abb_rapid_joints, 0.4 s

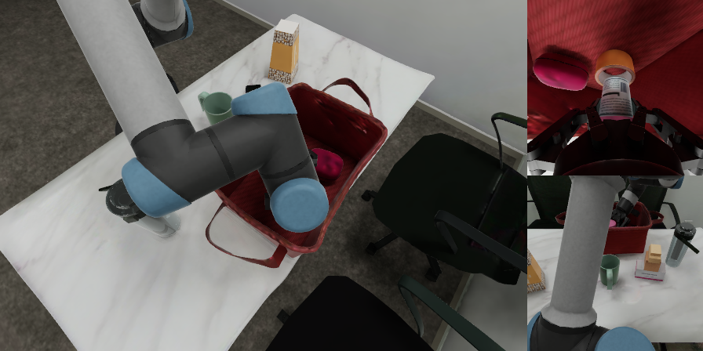R joints -198 -50 73 -69 -69 21, 589 41 111, -51 54 -68, -73 -68 0, 57. Camera 770 -222 603, -31 33 -89, 74 67 -1
MoveAbsJ [-198.1,-50.2,72.6,-68.9,-69.3,20.6], vmax, fine, tool0;
g_MoveTo 57.1;

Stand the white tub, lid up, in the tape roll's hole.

MoveAbsJ [-198.1,-48.3,73.9,-71.9,-69.2,20.6], vmax, fine, tool0;
g_MoveTo 16.9;
